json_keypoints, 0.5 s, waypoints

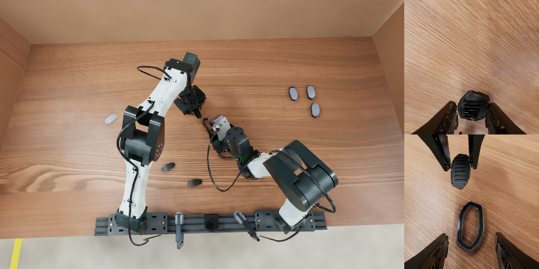R 335 -19 35, 71 51 -49, 58 -81 0, 45. L 406 50 52, -12 -19 -97, 61 -79 8, 22. Camera 19 0 903, 32 3 -95, -2 -100 -4
{"right": {"points": [250.3, -79.4, 94.8, 316.3, 7.6, 35.4, 354.0, -45.0, 35.6]}, "left": {"points": [420.8, 72.9, 169.0, 418.9, 33.3, 53.8, 393.8, 66.2, 50.4]}}

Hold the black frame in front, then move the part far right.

{"right": {"points": [261.7, -70.0, 77.5, 326.4, 15.0, 14.0, 363.7, -37.8, 14.3]}, "left": {"points": [420.7, 72.9, 169.0, 417.7, 34.9, 53.7, 394.8, 64.8, 50.6]}}
